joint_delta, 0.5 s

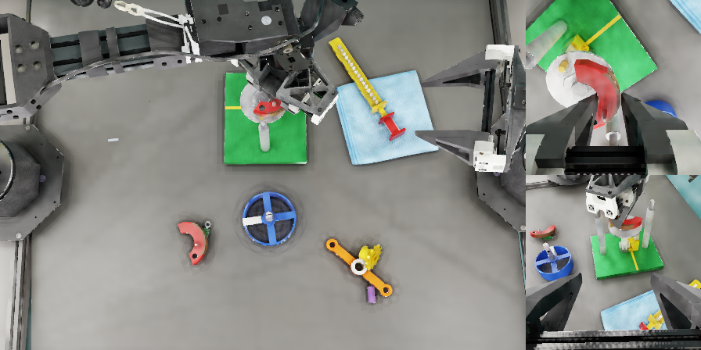R joints -12 -64 72 4 14 -5, 48 -220 227, 17 92 -36, 98 -19 -1, 62. L joints 11 30 -22 0 82 -39, 99 -30 141, 0 -1 -100, -63 -78 1, 20. Camera -152 -14 805, 20 2 -98, -1 -100 -3

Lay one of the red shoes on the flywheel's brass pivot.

L496500518501488501480
